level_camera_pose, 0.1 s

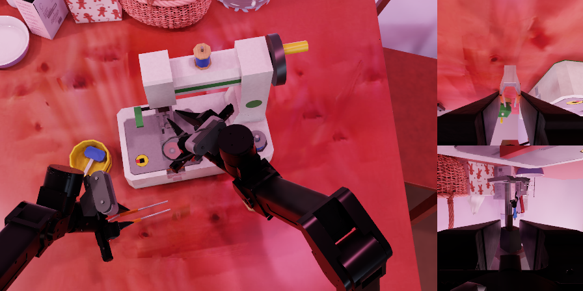R -86 962 434, -74 21 64, -66 0 -75, 22. L -184 1036 250, 60 78 18, -32 2 95, 24. Camera 1106, 0 93 36, 100 0 0
R479741359426521564434500425022 L454759312560578518468502595024

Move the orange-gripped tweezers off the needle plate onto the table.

R479741358426521564434500425024 L463765314559576527459500591022
